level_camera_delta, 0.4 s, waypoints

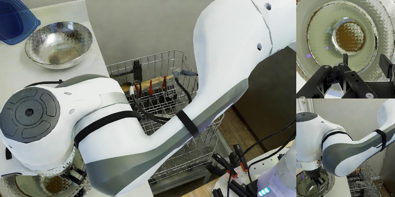R -206 583 246, -20 96 21, 85 28 -45, 56. Camera 759, 0 79 62, 100 0 0

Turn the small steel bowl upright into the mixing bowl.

R521455495500499495532
